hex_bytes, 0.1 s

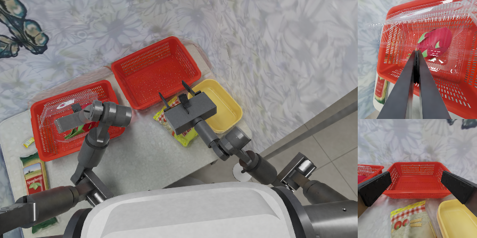R -23 804 424, -49 27 83, 86 0 51, 94. L -387 841 312, -53 82 21, 78 36 52, 0. Camera 997, 0 93 36, 100 0 0

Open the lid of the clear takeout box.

80080080080080080000C7FF8068298198EB7A5FFF
